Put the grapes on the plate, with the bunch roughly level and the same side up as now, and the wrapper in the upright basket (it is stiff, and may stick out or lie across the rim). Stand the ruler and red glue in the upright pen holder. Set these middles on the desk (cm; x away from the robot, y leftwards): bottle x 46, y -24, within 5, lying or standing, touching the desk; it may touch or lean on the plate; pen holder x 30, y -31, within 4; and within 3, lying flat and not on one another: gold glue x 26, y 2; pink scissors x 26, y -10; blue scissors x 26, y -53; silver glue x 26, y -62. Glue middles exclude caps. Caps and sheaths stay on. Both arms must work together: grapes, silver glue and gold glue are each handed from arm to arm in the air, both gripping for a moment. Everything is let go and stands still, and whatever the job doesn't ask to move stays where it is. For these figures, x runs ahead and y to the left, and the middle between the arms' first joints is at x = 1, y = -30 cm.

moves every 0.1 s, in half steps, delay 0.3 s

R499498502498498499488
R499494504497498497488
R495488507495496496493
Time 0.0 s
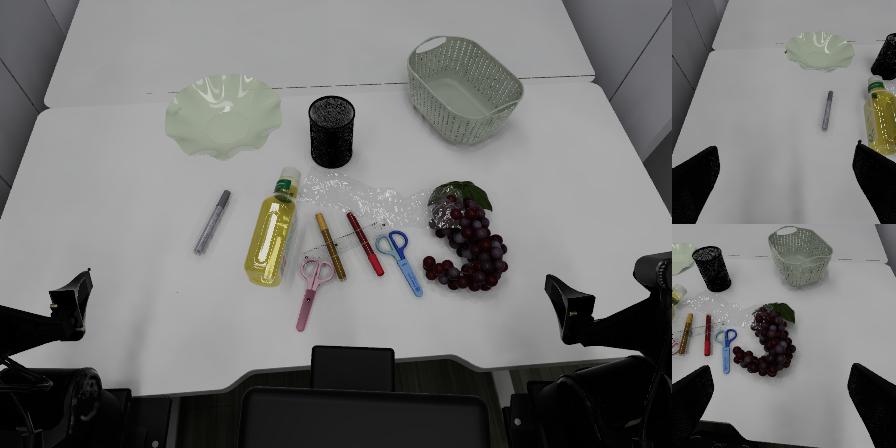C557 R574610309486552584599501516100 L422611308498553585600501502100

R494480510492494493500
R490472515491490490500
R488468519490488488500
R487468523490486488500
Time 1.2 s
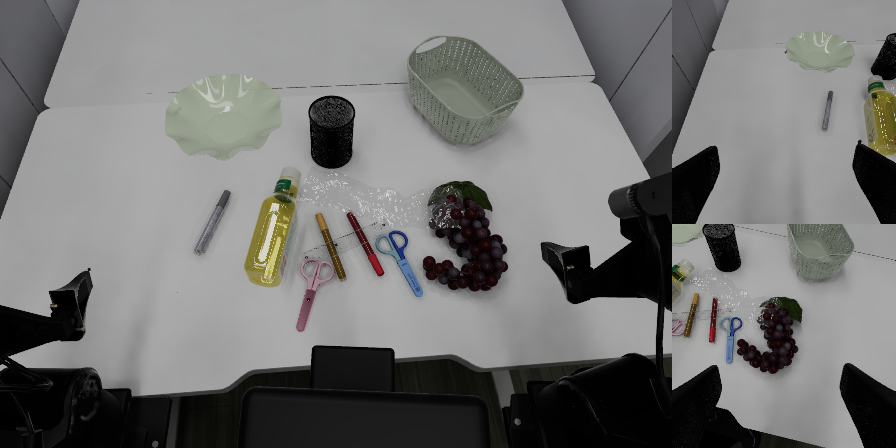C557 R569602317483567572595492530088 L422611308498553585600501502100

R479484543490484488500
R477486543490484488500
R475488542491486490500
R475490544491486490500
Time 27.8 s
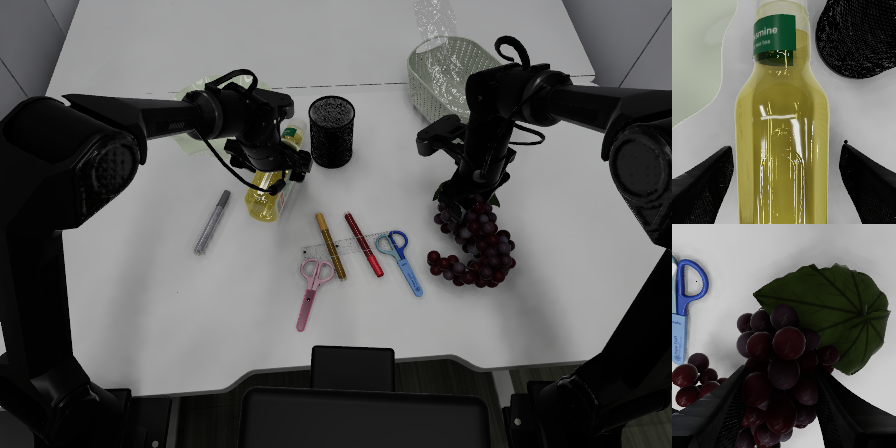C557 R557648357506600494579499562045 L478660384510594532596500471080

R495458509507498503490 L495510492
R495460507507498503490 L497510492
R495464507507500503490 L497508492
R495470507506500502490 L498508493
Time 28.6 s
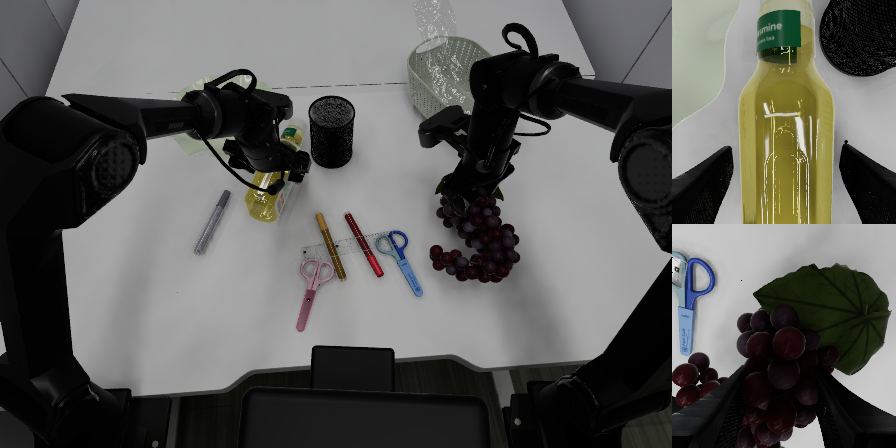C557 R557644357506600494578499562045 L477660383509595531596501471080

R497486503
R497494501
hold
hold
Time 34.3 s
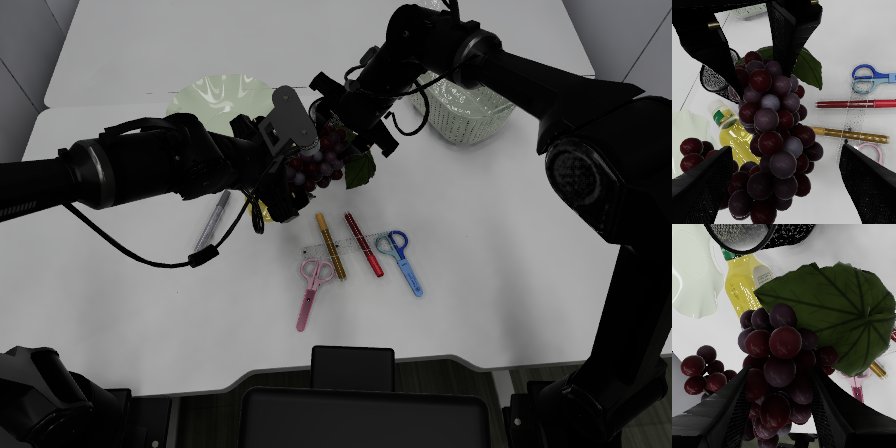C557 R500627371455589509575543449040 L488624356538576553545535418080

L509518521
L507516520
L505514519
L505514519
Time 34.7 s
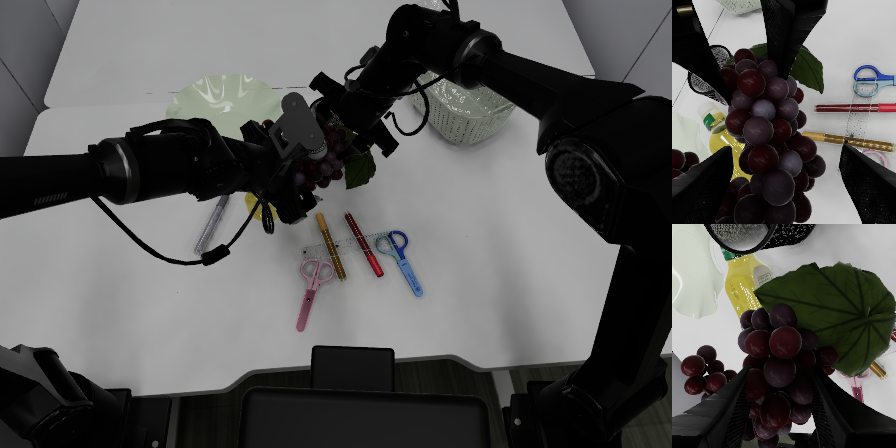C557 R500627371455589509575543449040 L491629358538576552546533418080

L505516519
L502512516
L499508513
L498504510
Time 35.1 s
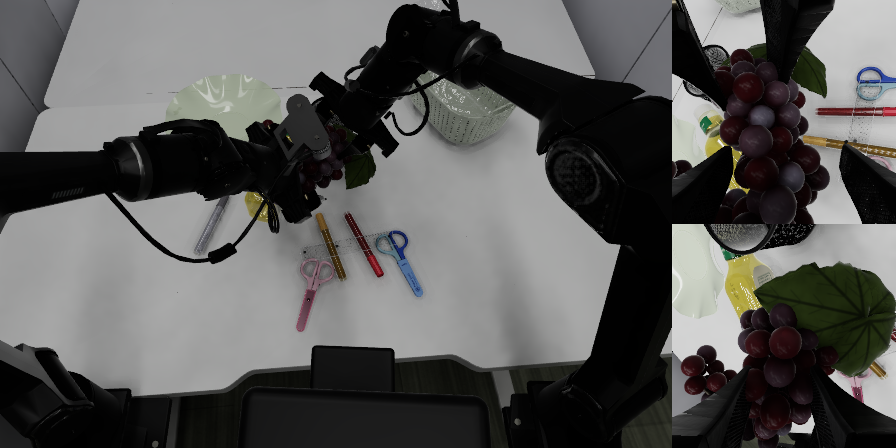C557 R500627371455589509575543449040 L492631360539576552546533418080

L498504510
L498504510
L499504508
L497502507
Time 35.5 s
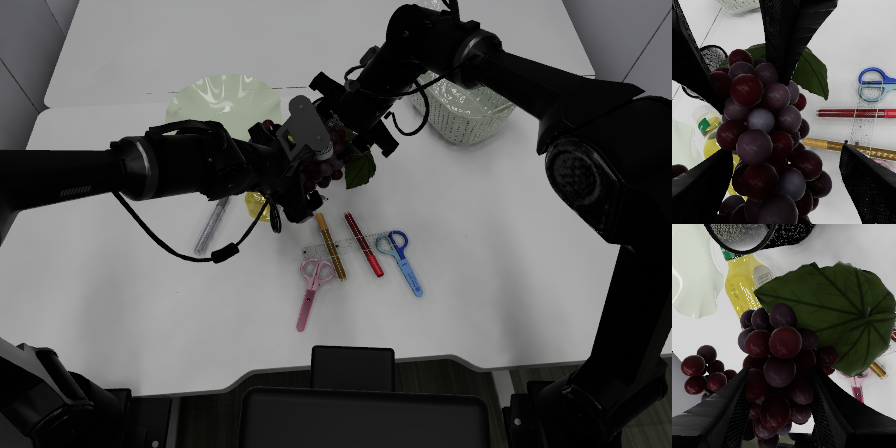C557 R500627371455589509575543449040 L492632360539576552546533418080

L499502504500498500460
L499502504500498500460
L500502500500500500460
L501502496500502500460
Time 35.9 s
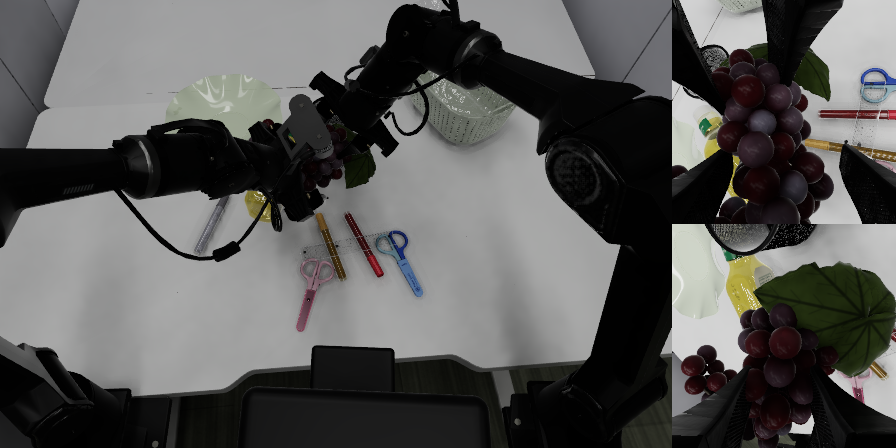C557 R500627371455589510575543449040 L492632361538576553547533418073

L501502496500502500460
L501502496500502500460
hold
hold
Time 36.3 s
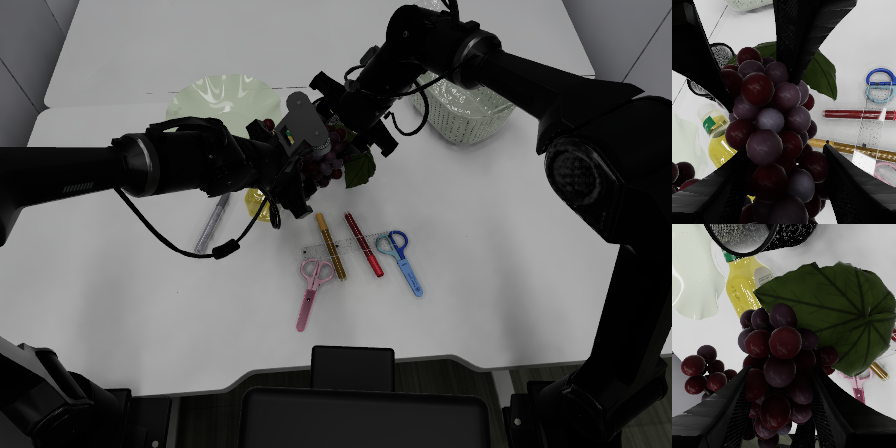C557 R500627372455589510574543449040 L491632362538576553548533419052

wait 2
R501500498500500500531
R498500499500500500531
R498500499500500500526
R500502500498500499507 L501492503
R502504501 L503490503
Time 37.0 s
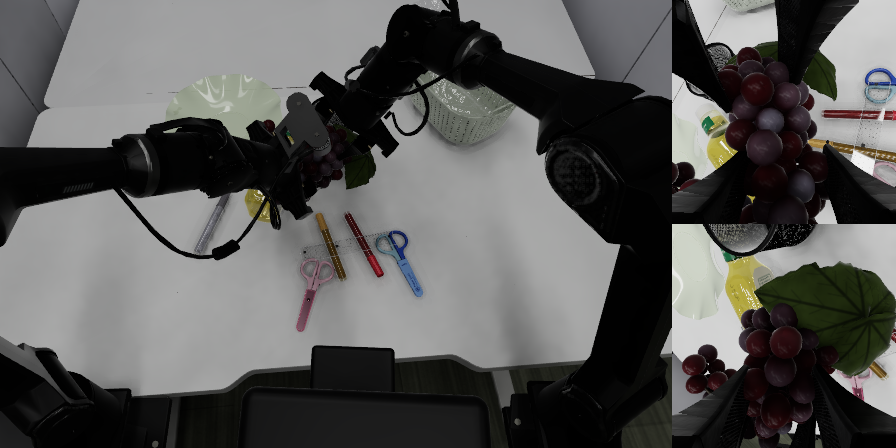C557 R500627371455589510574543449053 L491633362538576553547533418052

R503502503 L503490503
R503502503 L503490503
R503504503 L501492503
R501504503 L503492503
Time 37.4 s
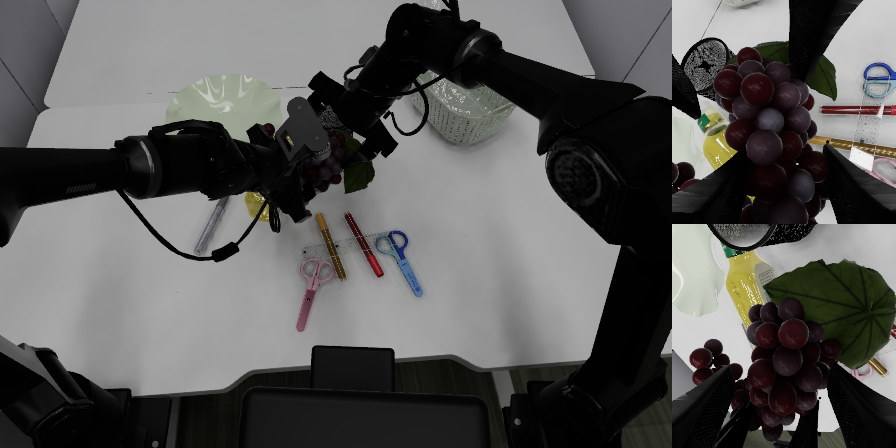C557 R500627371455589509575543449069 L491634361537577552547533418052

R504496501 L503492503
R508488501 L501492503
R520470497 L501494503
R531454497 L501494503
R545454500497508497500 L499488513501496496490
R555462502496516494500 L496482522503492493490
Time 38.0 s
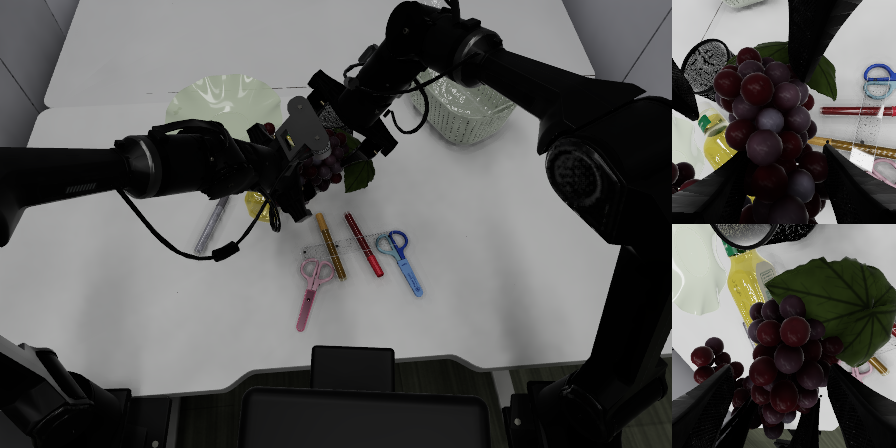C557 R500626371455589509575543449069 L491634362538576552547533418052

R554492504491524490488 L487468544505486487490
R551518507489530489488 L481456561507480481490
R545532506487528489494 L480456563507480481490
R542540503487528489500 L478456564508480479490
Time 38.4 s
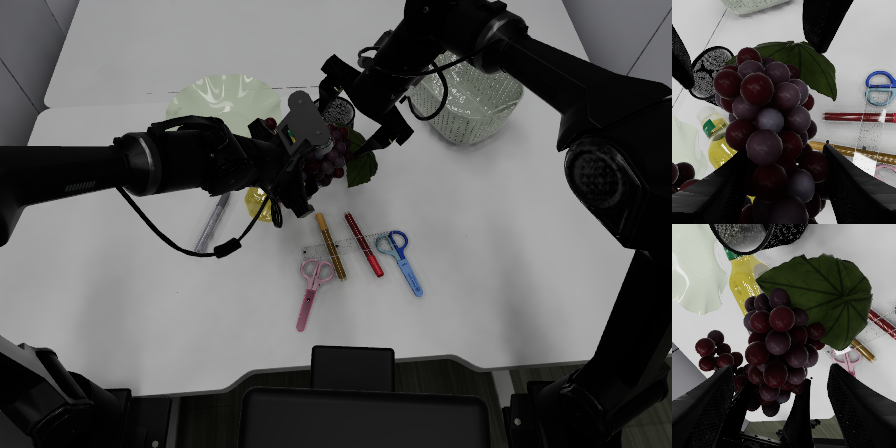C557 R505619370456589508573541445067 L492631363539575554548533419052

R536540505489528489500 L474458567508480479490
R535542505489528489500 L472460567508480479490
R533542502489528489500 L467464569507480481490
R532546500488530487500 L462468571507478481490
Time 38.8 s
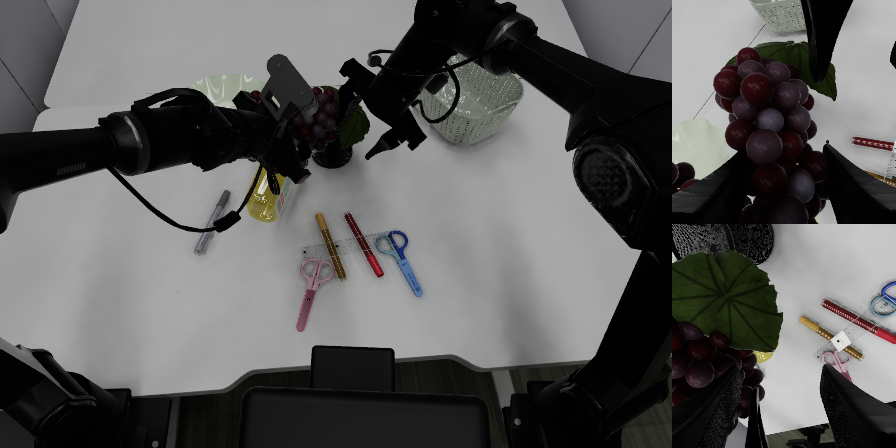C557 R511623370462592508566533433058 L489624374540568562561531427052

R533552498488532487500 L459472574507478481490
R526540499491522490500 L470484551503484486490
R522544493492522488500 L467488552503484486490
R522550487490524486500 L458492559504480484490
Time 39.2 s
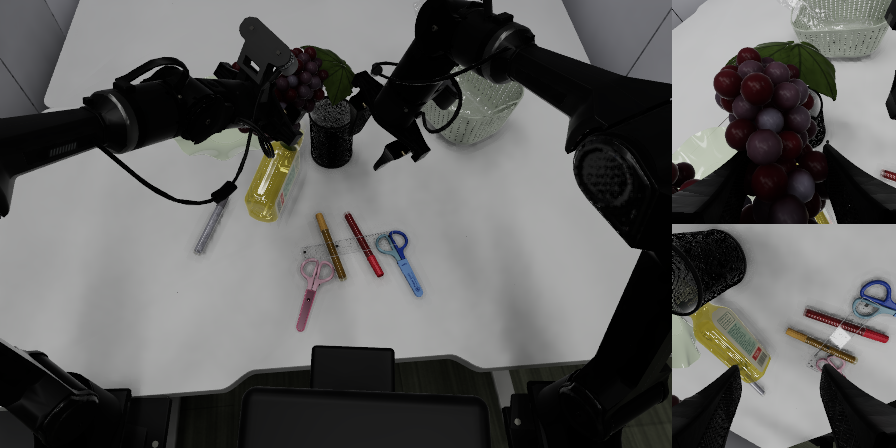C557 R515628370469595507557524422058 L484616385540560570572527436052

R520550486490526486500 L461492558506482485490
R516558476489528483500 L452500563504478484490
R513564466488528480500 L447508565502476484490
R510558468489526483500 L453510557501480485490
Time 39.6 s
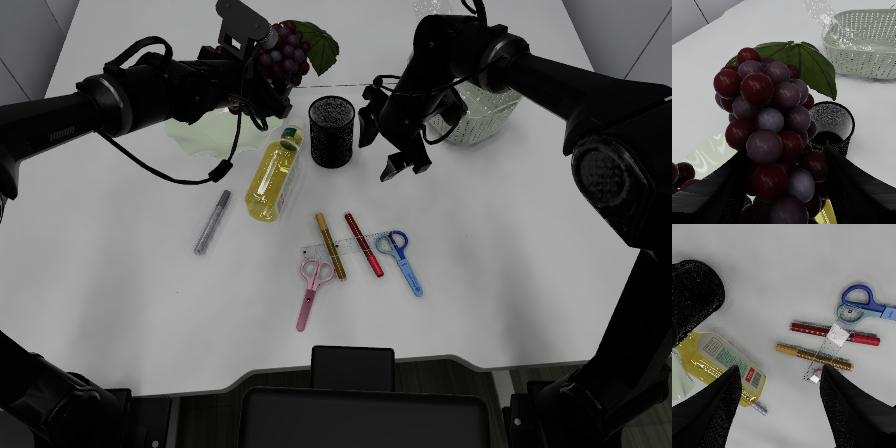C557 R519634368475597506547517413058 L479613393537555575580522444052

R506562457490526481500 L451524554499480487490
R502566449491526477500 L448536553499478487490
R501558453493522480500 L454536547498480489490
R501554453495518481500 L455548540495480490490
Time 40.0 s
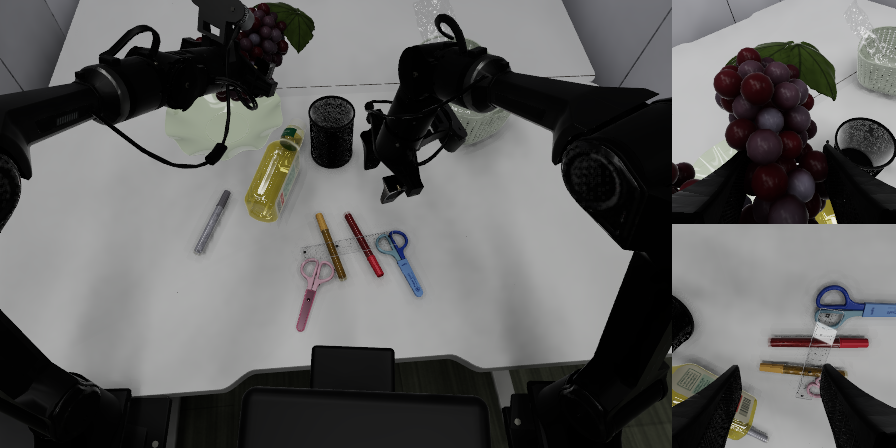C557 R520642363485599502535507407058 L471614403532551580588516455052

R500548455496514483500 L453556540494480489490
R501536468499510487500 L465544530497484492490
R502526477499506491500 L467552524494484493490
R503520486500504494500 L464562522491484495490
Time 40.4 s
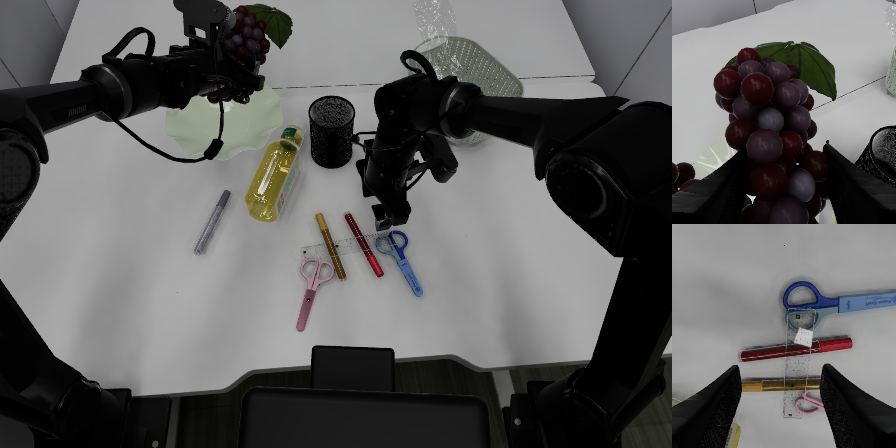C557 R519649356496600500525501403058 L464620410526551582593510464052

R505516491 L470552516493488497490
R507514494 L472560513493488497490
R506512496 L470564510492488499490
R506512496 L469576508490486498490
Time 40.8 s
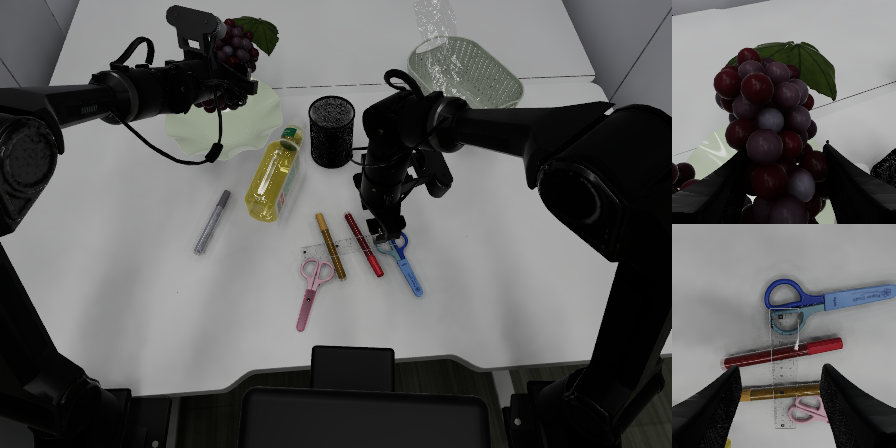C557 R519652352499600499521500402058 L460628413522553582596504472052

R506512496 L471586502487486499490
R506512496 L477568498489490500490
R506510496 L482564495493494502490
R503506497 L484558496495496502490
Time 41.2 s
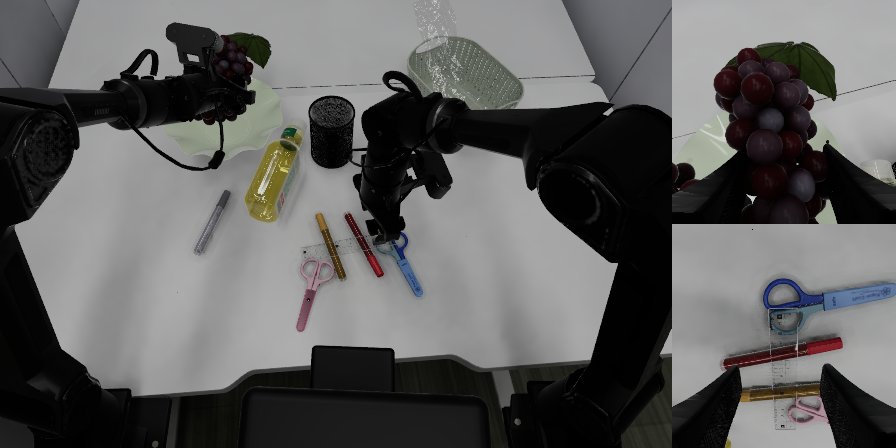C557 R519652352500600500521500402058 L456637415518556581597502477052

L486556497495496502490
L490548494495496502490
L490542494
L491538495
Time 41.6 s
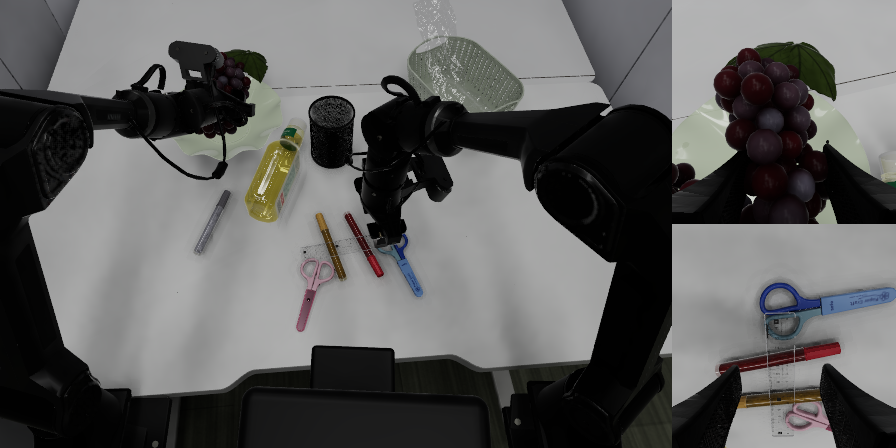C557 R519654352501600499521499402058 L455645415515558580598501481052

L491536495
L492538493
L492532493
L490532492
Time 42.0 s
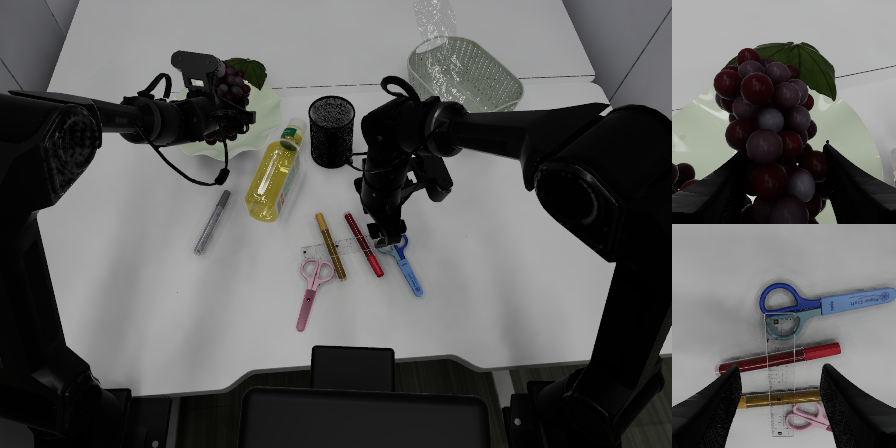C557 R519654352501600499521499402058 L454649415514559580598502482052

L492532493
L492528493
L492526493
L490522492496498500533
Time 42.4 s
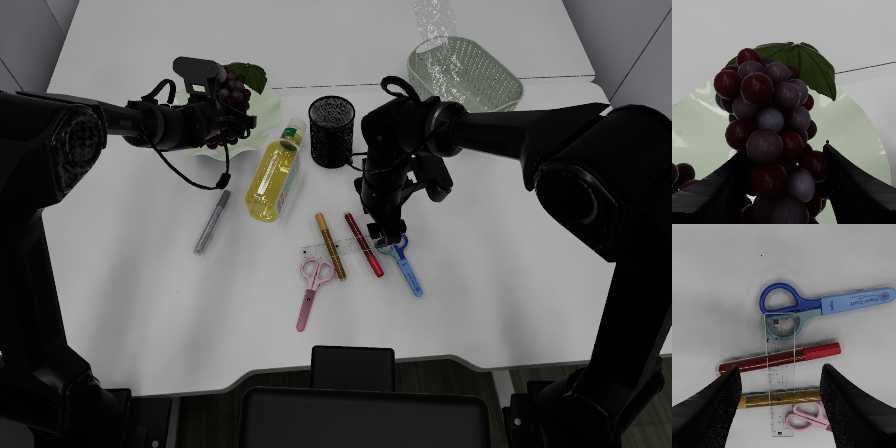C557 R519654352501600499521499402058 L454652415513559580598502482052

L492520493496498500533
L492520493496500500527
L493522491495500502507
L494524489493500502500
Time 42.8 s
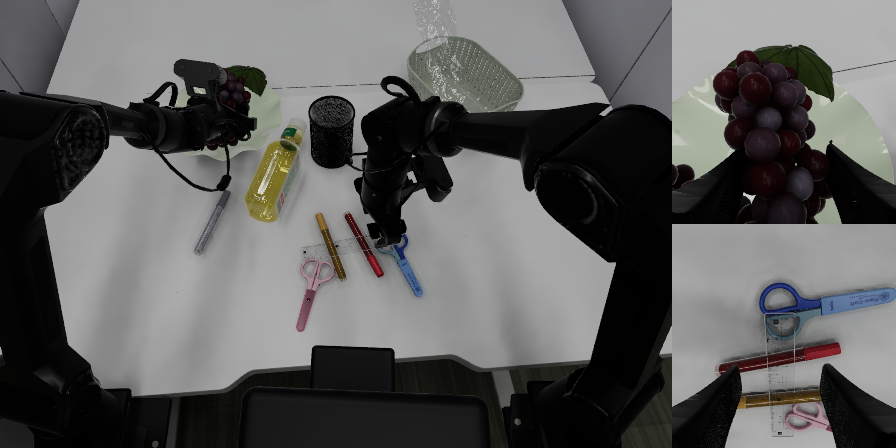C557 R519654352501600499521499402058 L454653415513558580598502482067

L495522490493500502500
L497518492
L498514495
L500510496
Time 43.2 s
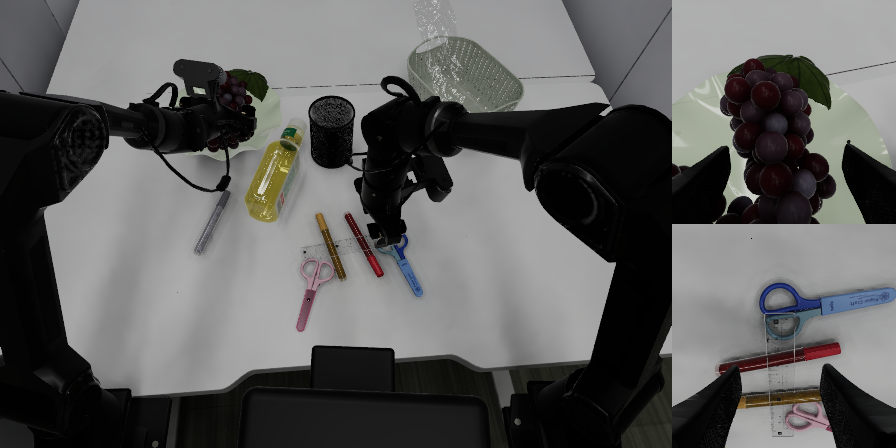C557 R519654352501600499521499402058 L454653415513558580598502482084

L500506496
L501502496
hold
hold
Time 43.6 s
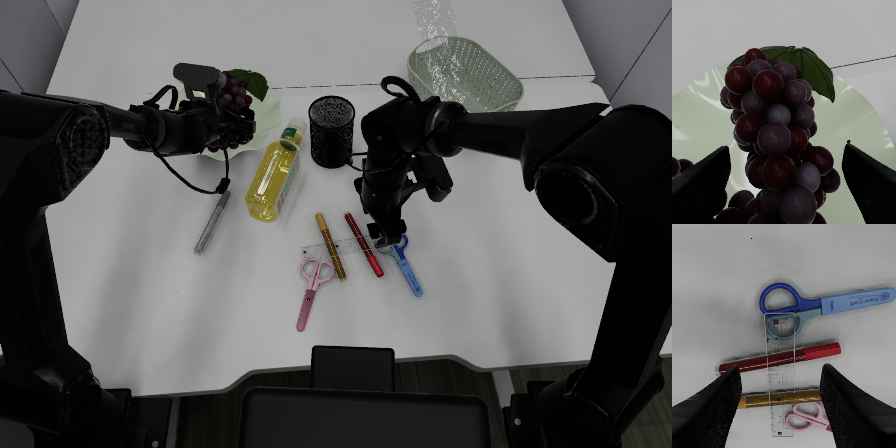C557 R519654352501600499521499402058 L453655414513559580598502482084

hold
hold
R506508502500500500492 L498492495
R509516504500498500492 L497486490
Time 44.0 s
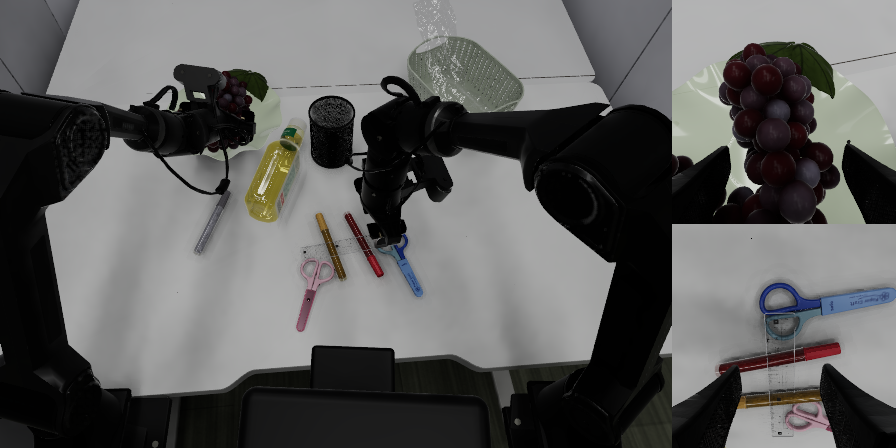C557 R519654352501600499521499402058 L453655414513560579598502482084

R514536508500498500495 L497470475
R520552510 L494452466
R519558512500496500500 L491444456
R517558511 L490444449501500498500
R510540508 L487466439492500499500
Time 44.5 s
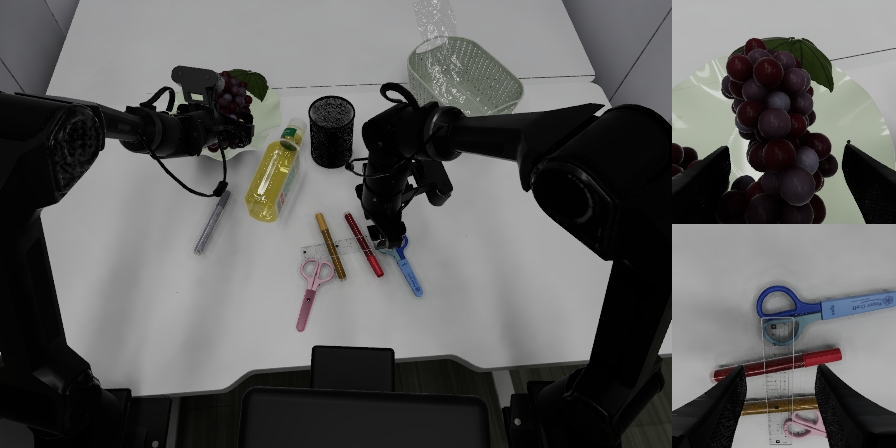C557 R520657351501600499521499402050 L453654411513561578598502482084

R504526506 L486484435484500498500
R502512505 L485508428477502500474
R503504503 L485524421470502499474
R503500503 L489520444478502500486
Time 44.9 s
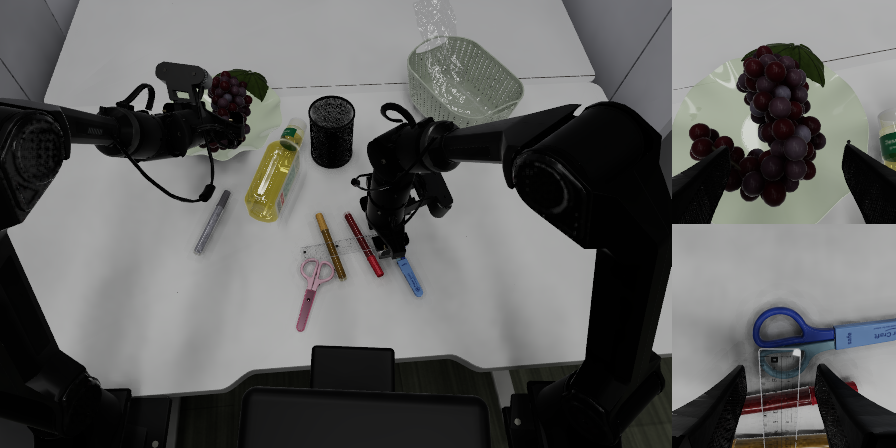C557 R522666352501600500523499403050 L451646402513562577598501482084

R503500503 L489520444477502500500
R503500503 L489522438475502499500
R503500503 L489524427470502499500
R503500503 L491528422468504500500
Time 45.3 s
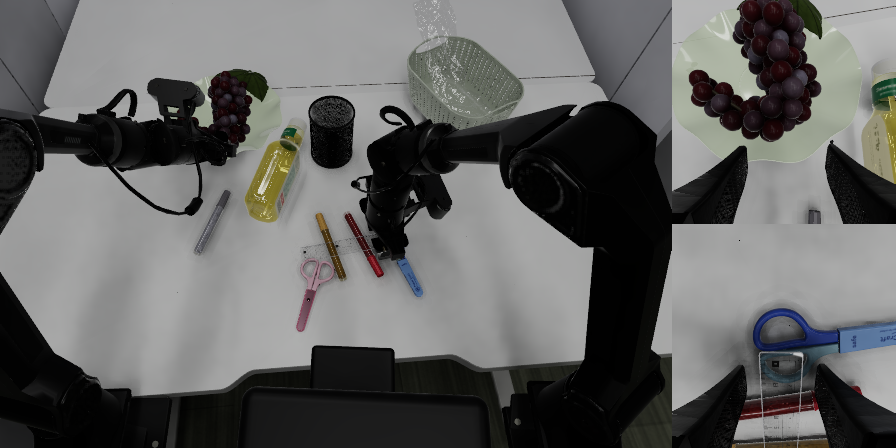C557 R522667352501600500523500403050 L449650391514573567598499481058

R501500503500500500460 L494524427470504501500
R502500501500500500460 L494520431469504503500
R500500500500502500464 L495518434471502504500
R500500500500502500471 L495516434471502504500
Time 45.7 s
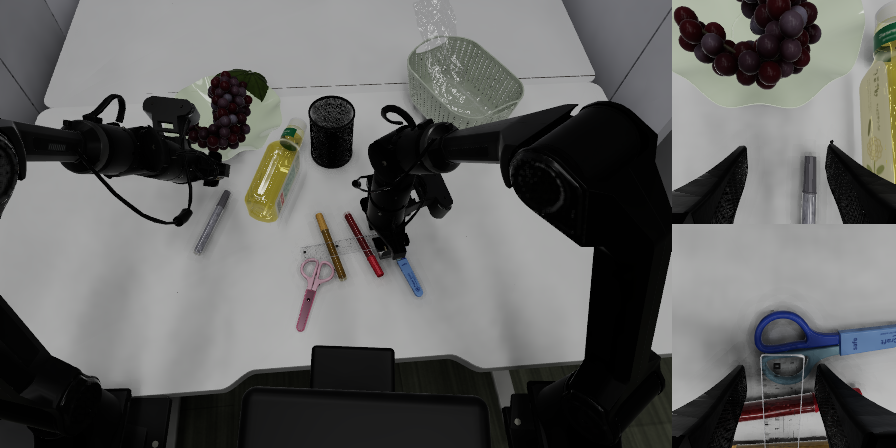C557 R522667353501600500523500403043 L447654379515583553598495479058

R500488500500500500471 L496514437470504506500
R500478500500500500471 L498512439470506506500
R500458500 L499508446472504506500
R500444500 L500502455476506506500
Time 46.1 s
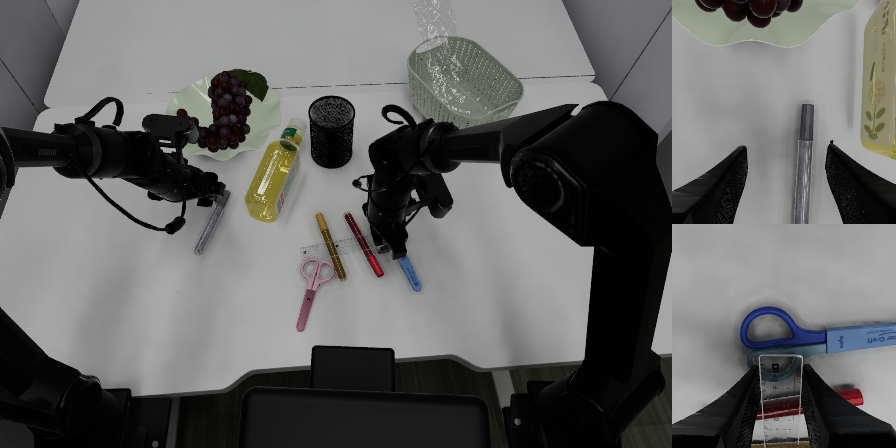C557 R523667353501600500523500403029 L446657368514591538598494479058

R497444501 L503498469483504506500
R499448502 L505494476485506505500
R499454502 L507492481487506506500
R500458500 L506492483489506506500
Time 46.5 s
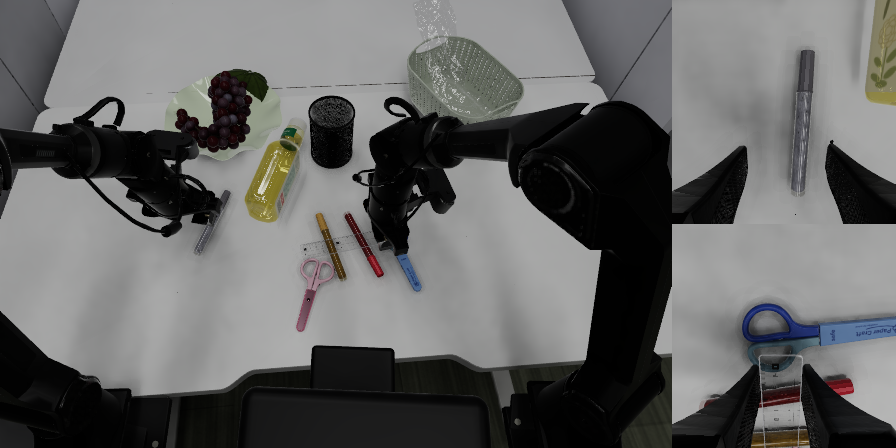C557 R523663352502600499523499403029 L444659358511597522597494478058

R499470502 L507492492494504504500
R499478502 L507490494492504505500
R499482502 L507490492491504507500
R499482502 L508490490488504508500
